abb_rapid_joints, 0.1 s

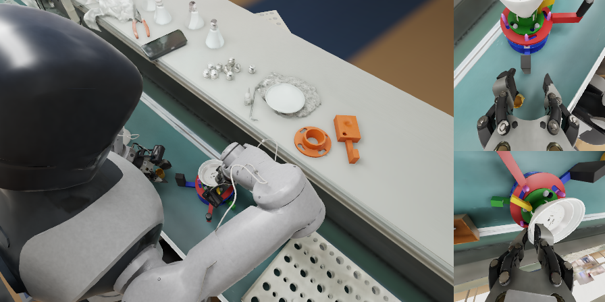R joints 29 -77 -53 -98 -97 -25 -18, 372 -35 142, -1 27 -96, -5 96 27, 12. L joints 166 69 -86 -123 -15 27 63, 247 161 110, 46 -64 -62, -82 -58 0, 51. Camera 64 -334 1065, 38 35 -85, 68 -74 0
T_ROB_R: MoveAbsJ [28.8,-76.8,-52.7,-97.5,-97.3,-24.6,-17.9], vmax, fine, tool0;
T_ROB_R: g_MoveTo 11.6;
T_ROB_L: MoveAbsJ [166.2,69.0,-85.9,-122.8,-14.9,26.9,63.2], vmax, fine, tool0;
T_ROB_L: g_MoveTo 51.4;

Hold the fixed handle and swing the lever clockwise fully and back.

T_ROB_R: MoveAbsJ [28.3,-74.9,-51.6,-100.6,-92.7,-26.9,-11.4], vmax, fine, tool0;
T_ROB_R: g_MoveTo 0.0;
T_ROB_L: g_MoveTo 52.3;
